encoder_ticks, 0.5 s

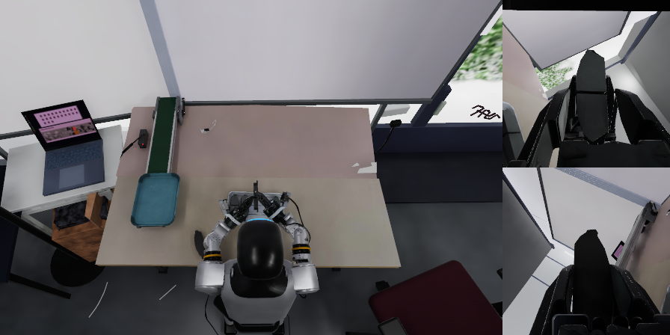R joints -18 -10 -5 3 81 38 25, 330 0 163, 62 69 37, 50 1 -87, 37. L joints -11 -1 9 -3 -70 41 -34, 311 23 154, 67 -64 37, -50 -2 87, 48. Camera -193 7 1189, 53 1 -85, 2 -100 -1
1843,1935,1997,2080,2970,2482,2337,37,1922,2038,2148,2016,1257,2513,1666,48

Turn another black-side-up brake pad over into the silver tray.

1844,1935,1998,2080,2970,2481,2337,27,1917,2036,2134,2020,1266,2505,1666,21
